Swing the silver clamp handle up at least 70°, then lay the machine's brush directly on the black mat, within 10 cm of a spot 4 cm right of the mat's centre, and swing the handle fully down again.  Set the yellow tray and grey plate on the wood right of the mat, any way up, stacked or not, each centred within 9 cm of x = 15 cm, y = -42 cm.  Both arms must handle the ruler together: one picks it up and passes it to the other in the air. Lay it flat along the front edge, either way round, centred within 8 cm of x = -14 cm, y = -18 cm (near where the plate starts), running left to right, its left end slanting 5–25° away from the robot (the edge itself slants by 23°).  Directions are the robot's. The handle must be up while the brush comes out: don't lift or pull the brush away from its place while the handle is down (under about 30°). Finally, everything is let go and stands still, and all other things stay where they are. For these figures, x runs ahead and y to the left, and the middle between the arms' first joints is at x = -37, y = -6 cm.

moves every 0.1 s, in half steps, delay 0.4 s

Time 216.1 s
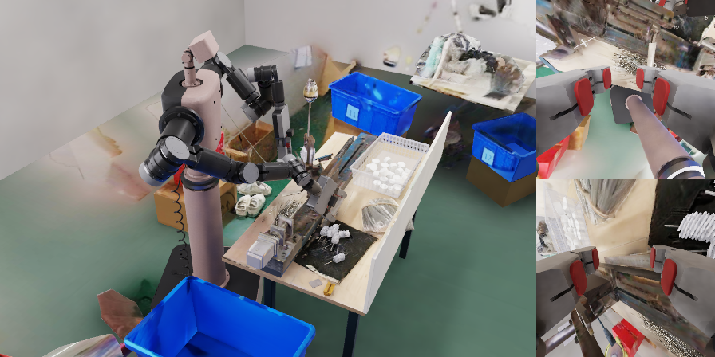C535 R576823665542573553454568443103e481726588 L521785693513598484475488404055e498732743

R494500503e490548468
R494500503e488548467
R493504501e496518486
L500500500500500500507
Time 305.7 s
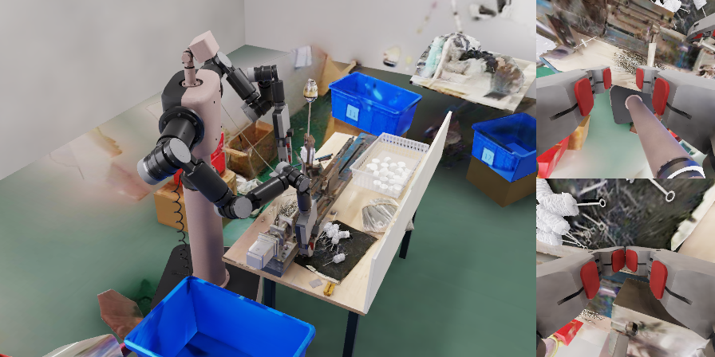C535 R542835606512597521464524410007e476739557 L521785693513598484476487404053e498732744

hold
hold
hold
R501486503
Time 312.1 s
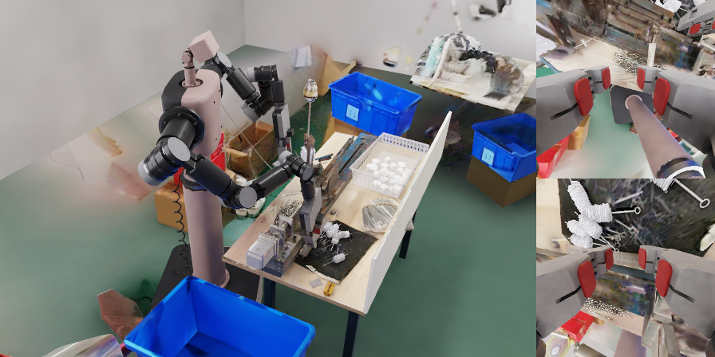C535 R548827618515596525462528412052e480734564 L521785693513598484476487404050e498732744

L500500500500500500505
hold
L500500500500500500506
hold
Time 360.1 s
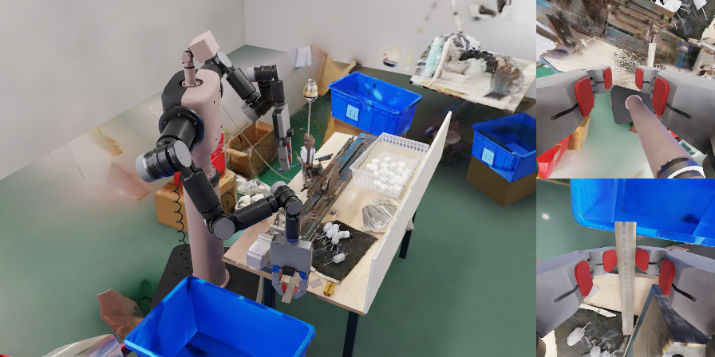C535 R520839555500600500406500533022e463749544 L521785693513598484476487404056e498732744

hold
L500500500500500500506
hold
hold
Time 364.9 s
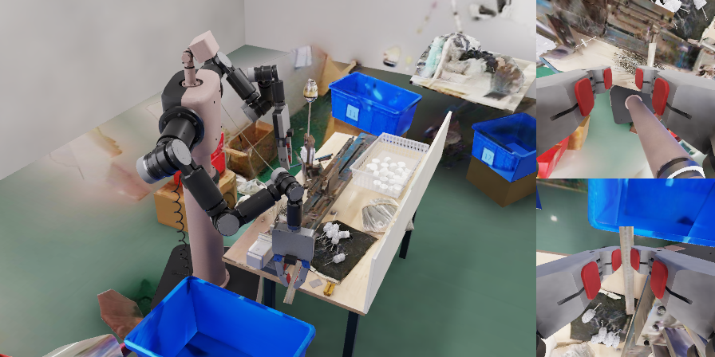C535 R522825554500600500406501534022e467745544 L521785693513598484476487404056e498732744

hold
L500500500500500500506
hold
hold
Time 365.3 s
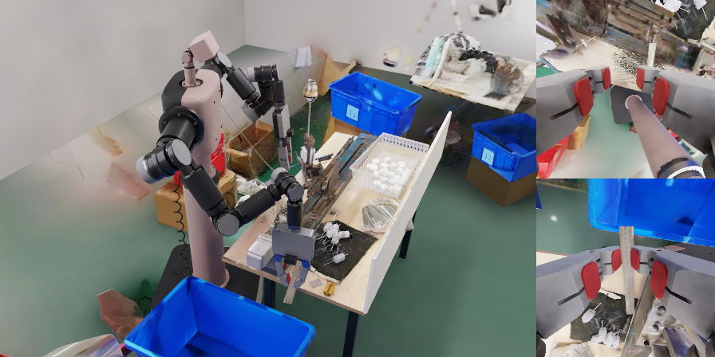C535 R522825554500600500406501534022e467745544 L521785693513598484476487404050e498732744

hold
hold
L498500499500500500505
hold
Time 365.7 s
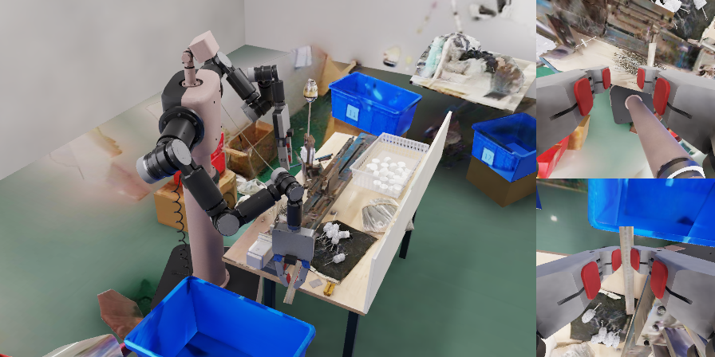C535 R522825554500600500406501534022e467745544 L521785693513598484476487404052e498732744

L500500500500500500506
hold
hold
hold
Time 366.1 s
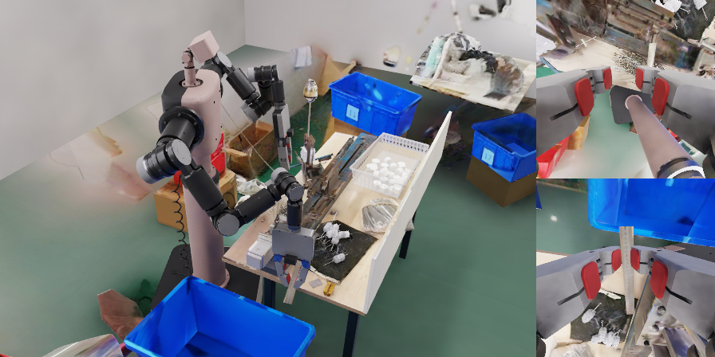C535 R522825554500600500406501534022e467745544 L521785693513598484476487404056e498732744

hold
L500500500500500500506
hold
hold
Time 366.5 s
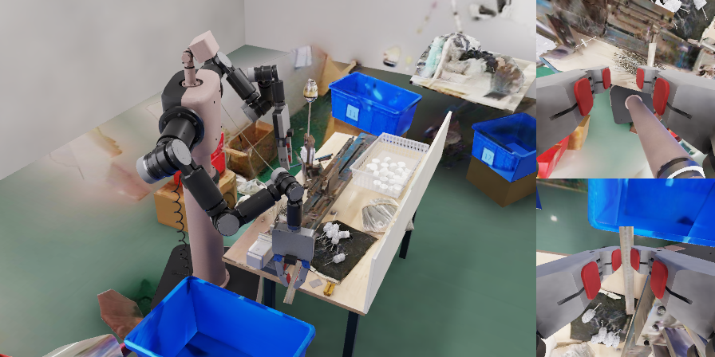C535 R522825554500600500406501534022e467745544 L521785693513598484476487404051e498732744

hold
hold
hold
hold
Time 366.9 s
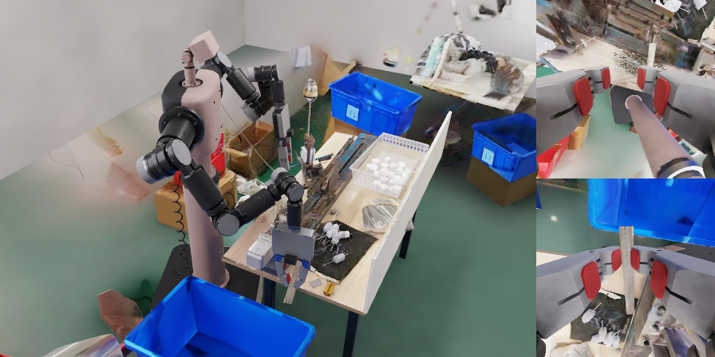C535 R522825554500600500406501534022e467745544 L521785693513598484476487404052e498732744

L500500500500500500506
hold
hold
hold
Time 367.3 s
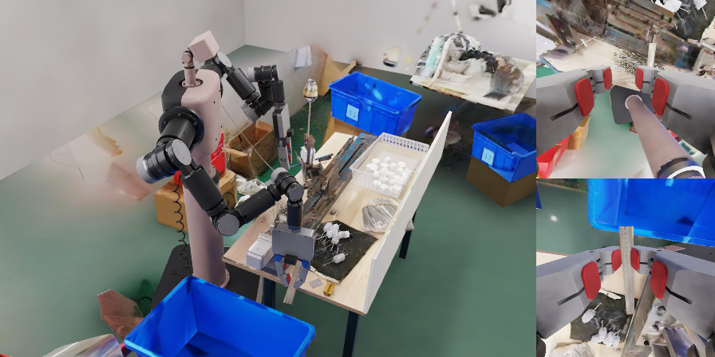C535 R522825554500600500406501534022e467745544 L521785693513598484476487404056e498732744

hold
L500500500500500500507
hold
hold
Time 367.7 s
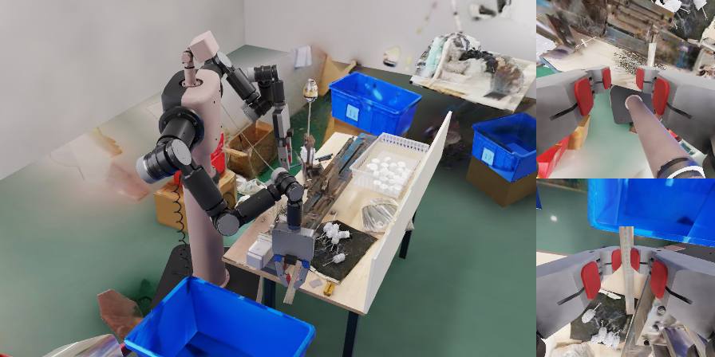C535 R522825554500600500406501534022e467745544 L521785693513598484476487404050e498732744

hold
hold
L500500500500500500505
hold
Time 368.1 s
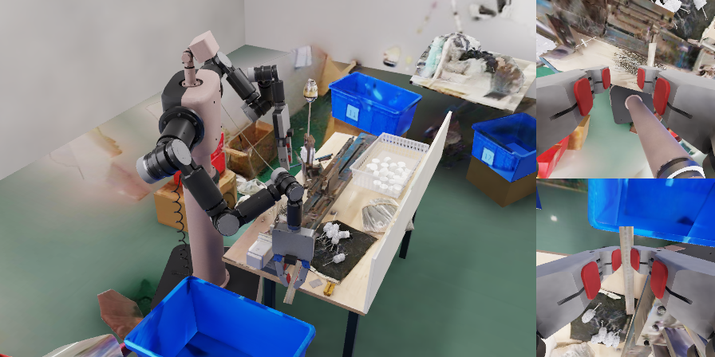C535 R522825554500600500406501534022e467745544 L521785693513598484476487404053e498732744

L500500500500500500506
hold
hold
hold
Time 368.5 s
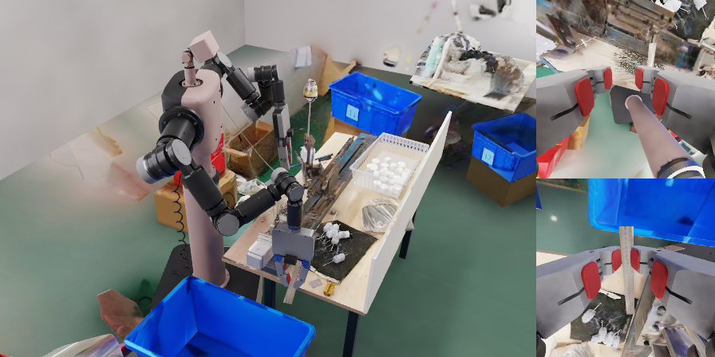C535 R522825554500600500406501534022e467745544 L521785693513598484476487404056e498732744

hold
L500500500500500500507
hold
hold
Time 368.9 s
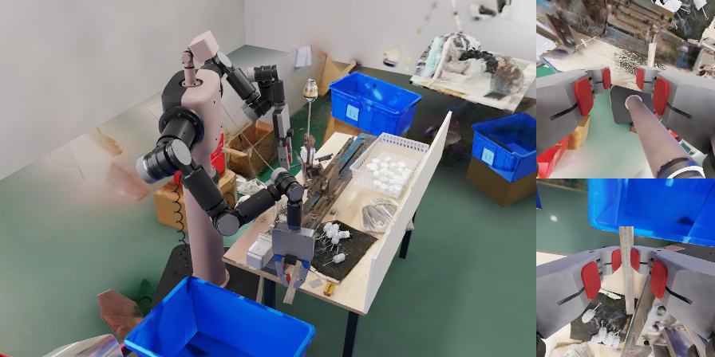C535 R522825554500600500406501534022e467745544 L521785693513598484476487404049e498732744

hold
hold
hold
hold
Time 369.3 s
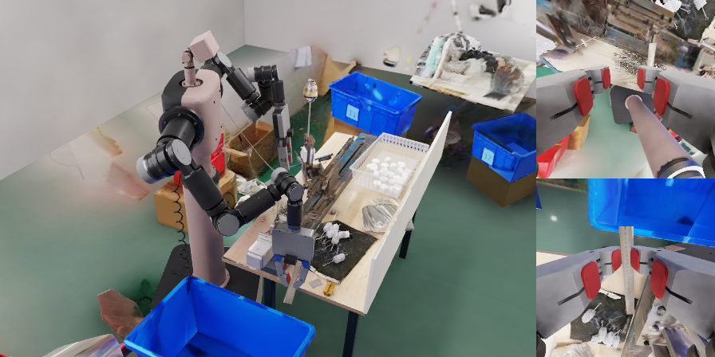C535 R522825554500600500406501534022e467745544 L521785693513598484476487404052e498732744

L500500500500500500506
hold
hold
hold
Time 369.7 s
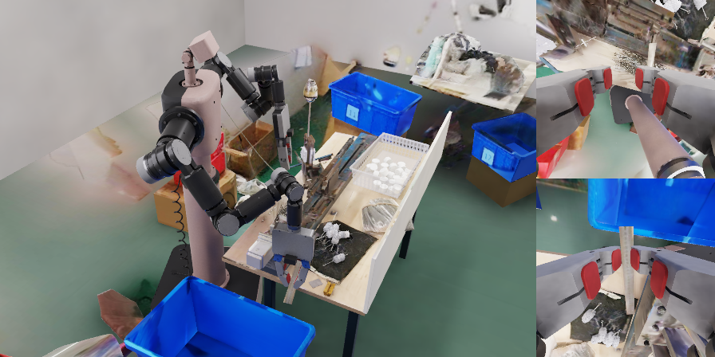C535 R522825554500600500406501534022e467745544 L521785693513598484476487404056e498732744

hold
L500500500500500500506
hold
L500500500500500500505
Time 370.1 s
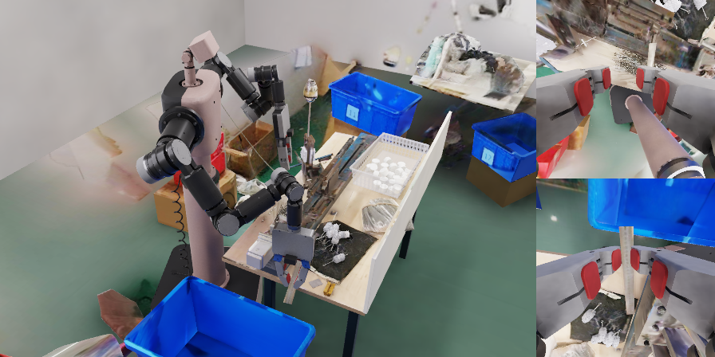C535 R522825554500600500406501534022e467745544 L521785693513598484476487404051e498732744

hold
hold
hold
hold
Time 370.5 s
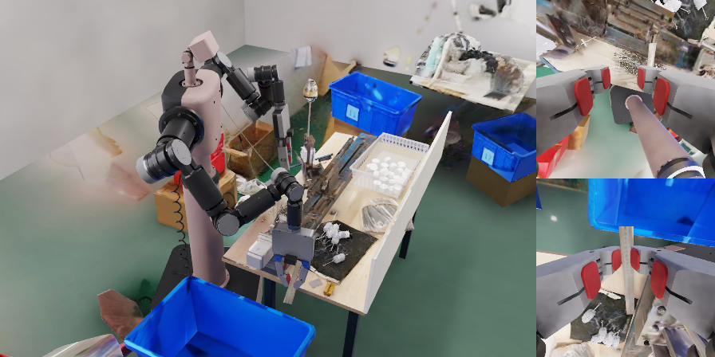C535 R522825554500600500406501534022e467745544 L521785693513598484476487404052e498732744

L500500500500500500506
hold
hold
hold
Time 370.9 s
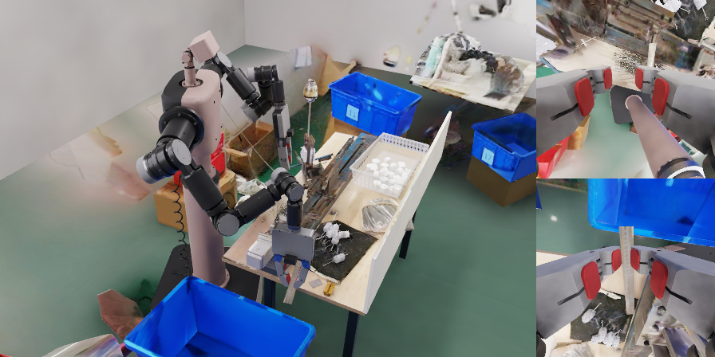C535 R522825554500600500406501534022e467745544 L521785693513598484476487404056e498732744

hold
L500500500500500500505
hold
L500500500500500500506
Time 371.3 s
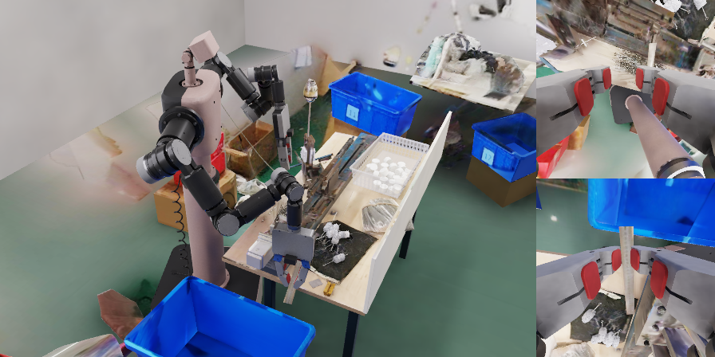C535 R522825554500600500406501534022e467745544 L521785693513598484476487404052e498732744

hold
hold
hold
hold
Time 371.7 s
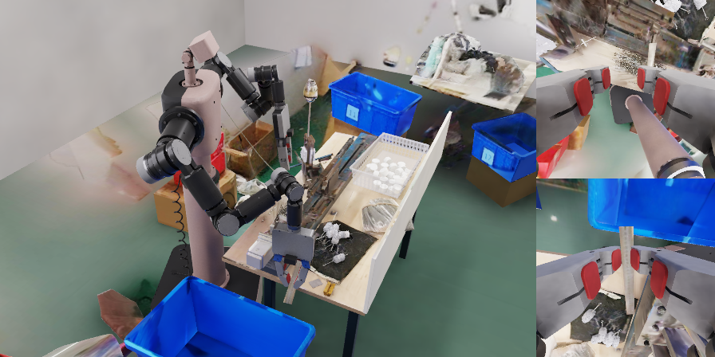C535 R522825554500600500406501534022e467745544 L521785693513598484476487404051e498732744

L500500500500500500506
hold
hold
hold
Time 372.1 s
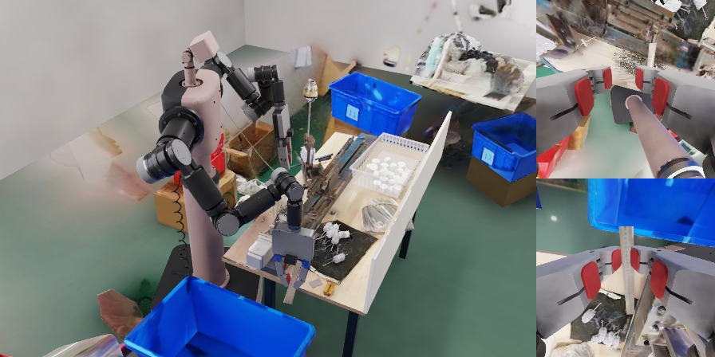C535 R522825554500600500406501534022e467745544 L521785693513598484476487404056e498732744

hold
hold
hold
L500500500500500500507
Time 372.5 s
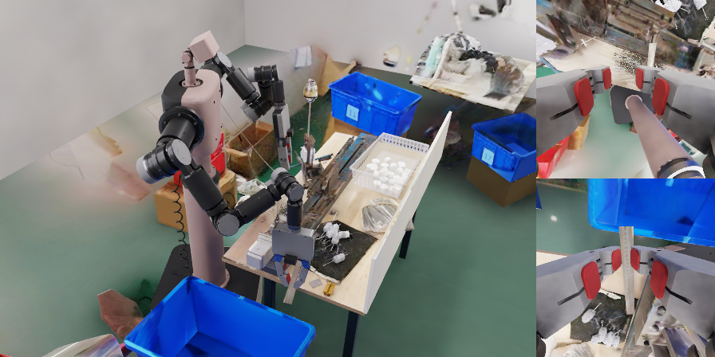C535 R522825554500600500406501534022e467745544 L521785693513598484476487404053e498732744

hold
hold
hold
hold
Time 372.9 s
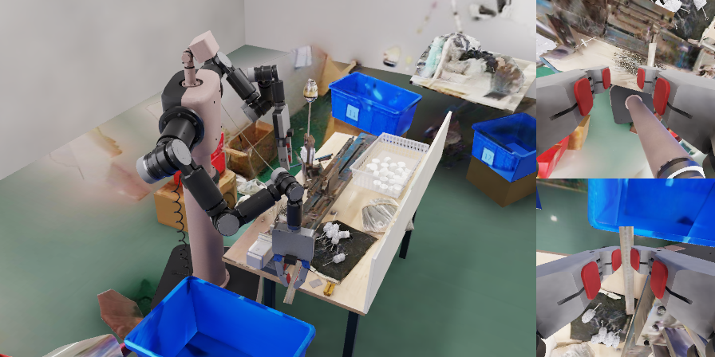C535 R522825554500600500406501534022e467745544 L521785693513598484476487404050e498732744

L500500500500500500506
hold
hold
hold
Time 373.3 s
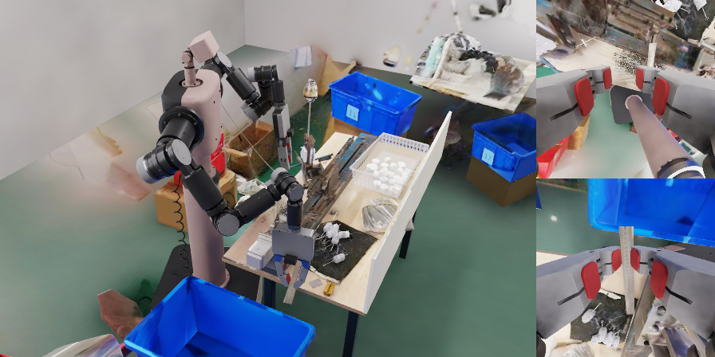C535 R522825554500600500406501534022e467745544 L521785693513598484476487404056e498732744

hold
L500500500500500500505
hold
L500500500500500500505
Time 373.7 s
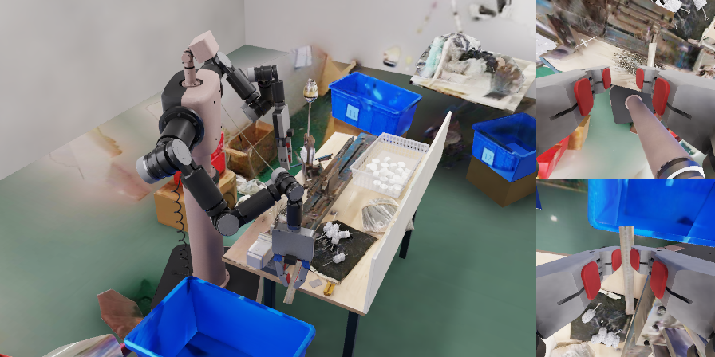C535 R522825554500600500406501534022e467745544 L521785693513598484476487404052e498732744

hold
hold
hold
hold
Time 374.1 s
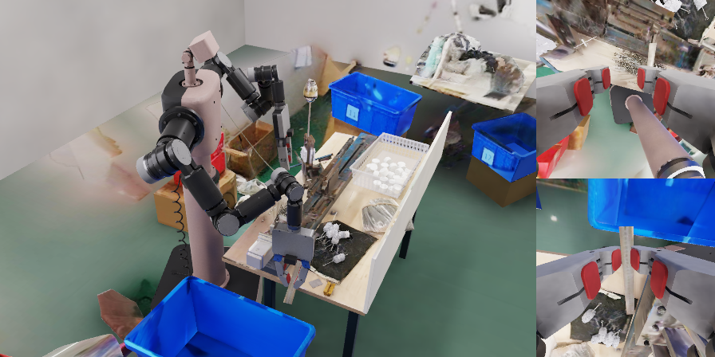C535 R522825554500600500406501534022e467745544 L521785693513598484476487404051e498732744

L500500500500500500507
R499502502500500500508
R499504502499500502508
R500504500
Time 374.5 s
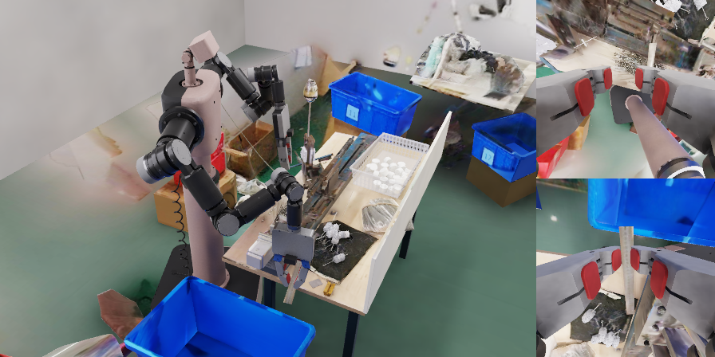C535 R522825554500600500406501534022e467745544 L521785693513598484476487404055e498732744

R500504500
R500504500
R498506499500498500500
R498506499 L500500500500500500505
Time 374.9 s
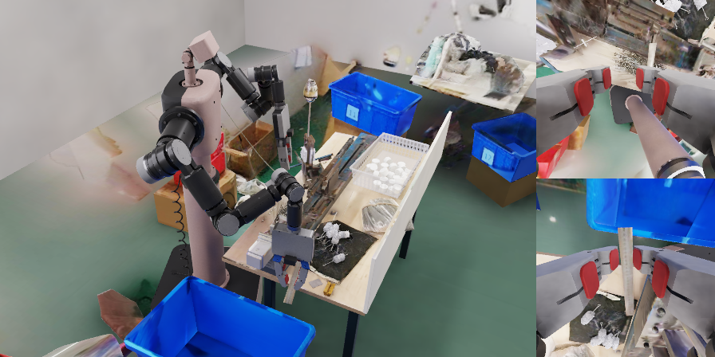C535 R522826553499600499406500534031e467745544 L521785693513598484476487404052e498732744

R499506502
R499504502
hold
R500504500500498500509
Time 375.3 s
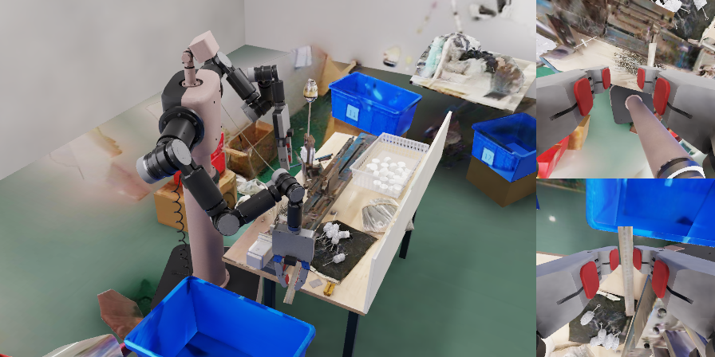C535 R521827554499600500406499533030e467745544 L521785693513598484476487404051e498732744

R500506500500498500509 L500500500500500500506
R498506499
R498504499
R498504499
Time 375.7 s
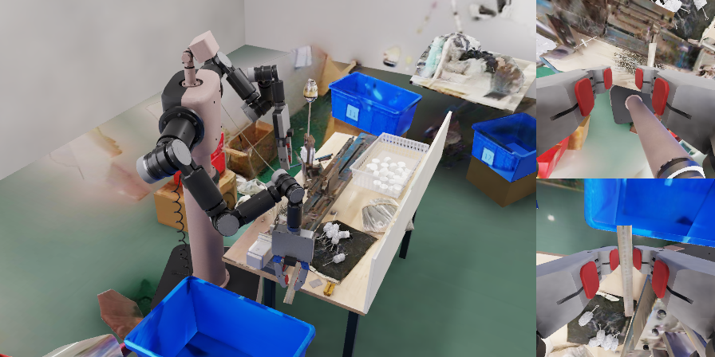C535 R522827555500600500406500533036e467745544 L521785693513598484476487404055e498732744

R500506500
R500506500 L500500500500500500507
R498504499500498500500
R497504501
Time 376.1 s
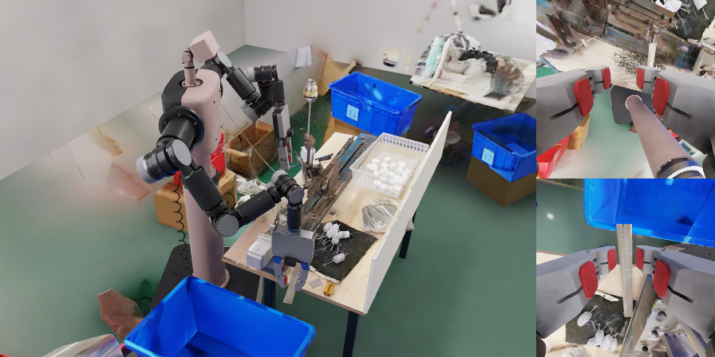C535 R521828555499600500405499532039e466746544 L521785693513598484476487404049e498732744

R500504500
R500504500500498500509
R500504500500498500509 L500498500500500500505
R498506499
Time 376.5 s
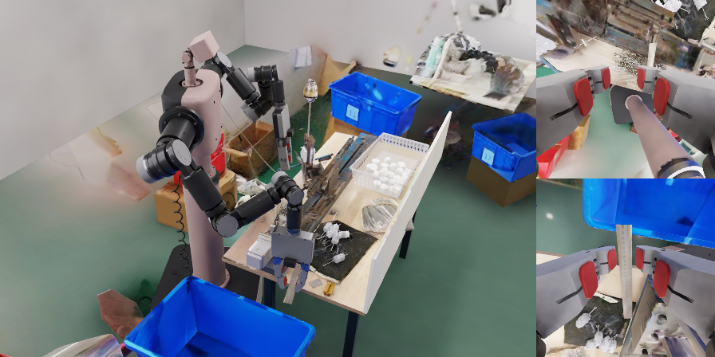C535 R521829555499600500405499532039e466746544 L521785693513598484476487404053e498732744

R498506499 L500500500500500500505
R498504499
R500504500
R500506500
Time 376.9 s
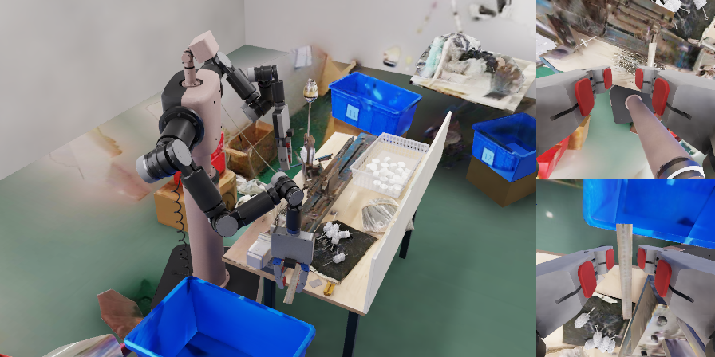C535 R521830555499600500405499531048e466746544 L521785693513598484476487404056e498732744

R498506499
R498504499 L500500500500500500506
R500502500500498500500
R500504500500498500508
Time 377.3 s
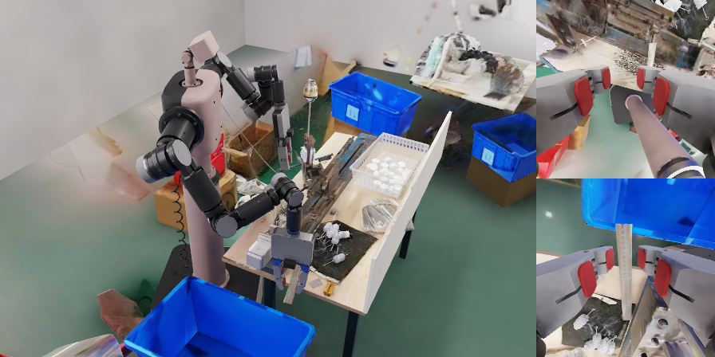C535 R521831555500600500405499531048e465747544 L521785693513598484476487404049e498732744

R500506500500498500508
R497506501
R498504499 L500500500500500500506
R498504499
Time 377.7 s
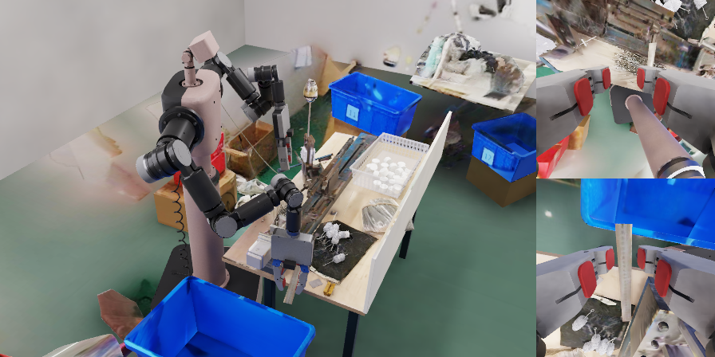C535 R521832555500600500405499530053e465747544 L521785693513598484476487404053e498732744

R500504500
R500506500
R500506500
R498506499500498500500
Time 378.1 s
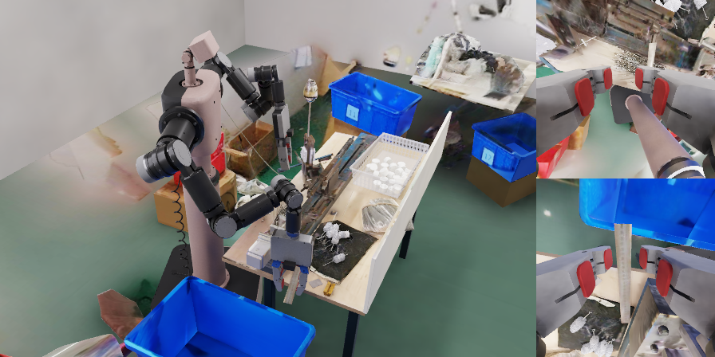C535 R520833555499600500404499530056e465747543 L521785693513598484476487404055e498732744

hold
R498502499 L502500501500500500507
R497504501
R500506500
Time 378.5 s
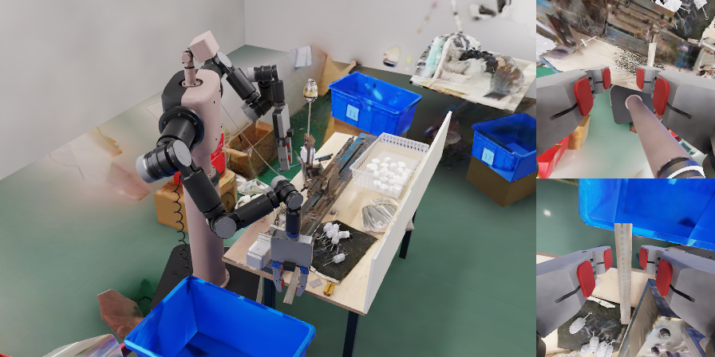C535 R521834555500600501404499529056e464748543 L521785693513598484476487404048e498732744

R500506500
R500504500
R500504500 L500500500500500500506
R500504500
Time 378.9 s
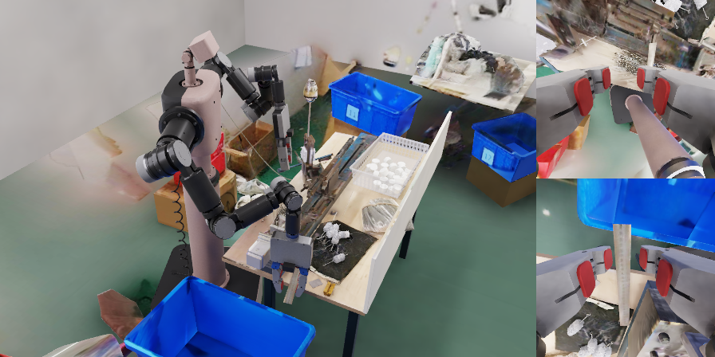C535 R520835555500600501404499529056e464748543 L521785693513598484476487404053e498732744

R500506500
R500506500
R500504500
R500504500
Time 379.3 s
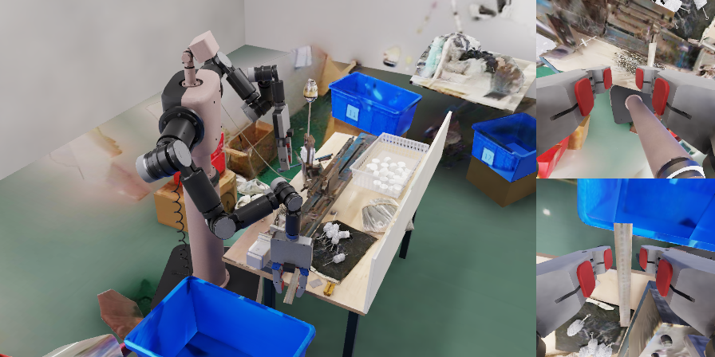C535 R520835555500600500404499529056e464748543 L521785693513598484476487404056e498732744

R500504500
R498504499 L501500498500500500505
R498506499
R500506500
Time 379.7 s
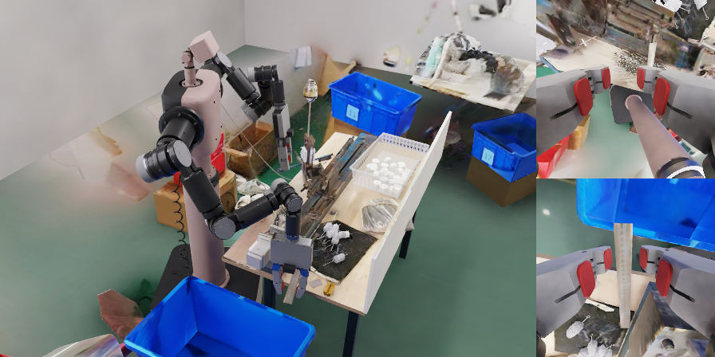C535 R521836554500600500404499529056e464748543 L521785693513598484476487404049e498732744

R500506500
R500504500
R500504500 L500500500500500500507
R500504500
